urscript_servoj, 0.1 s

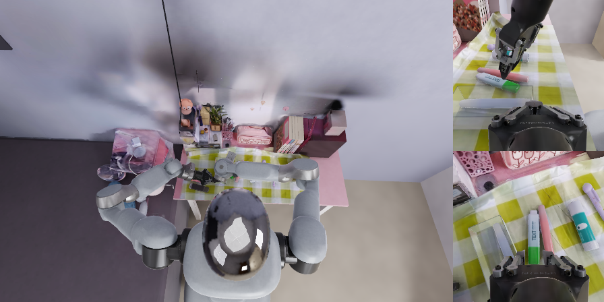R joints -3 78 -70 88 136 16 80, 468 2 58, 34 -15 -93, -39 -92 0, 31. L joints 28 -39 47 -78 -35 -8 45, 414 70 41, 2 -82 -57, -100 -3 0, 1. Camera -94 15 1361, 47 2 -88, 4 -100 0
servoj([-0.0439, 1.3537, -1.2228, 1.5361, 2.3683, 0.2868, 1.4002]) # right
rq_move(176) # right
servoj([0.4831, -0.6769, 0.8266, -1.3575, -0.6135, -0.1400, 0.7823]) # left
rq_move(251) # left

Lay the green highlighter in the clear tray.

servoj([-0.0486, 1.3529, -1.2240, 1.4737, 2.3735, 0.2424, 1.3576]) # right
rq_move(175) # right
servoj([0.4845, -0.6757, 0.8281, -1.3589, -0.6114, -0.1360, 0.7789]) # left
rq_move(255) # left
